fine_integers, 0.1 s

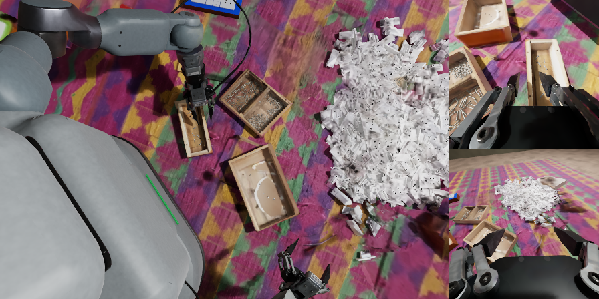R 296 -333 230, 77 22 -60, 28 -96 1, 101. L 256 144 41, -28 -66 -70, -92 38 0, 40. Camera 206 -47 1233, 4 6 -100, 83 -55 0
29600,-33264,22980,-26758,-3938,-13510,10140,25648,14392,4127,13415,-20077,5633,4007

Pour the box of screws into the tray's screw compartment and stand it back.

29600,-33263,22980,-26758,-3938,-13510,10140,25670,14046,3366,13394,-20077,5648,3243
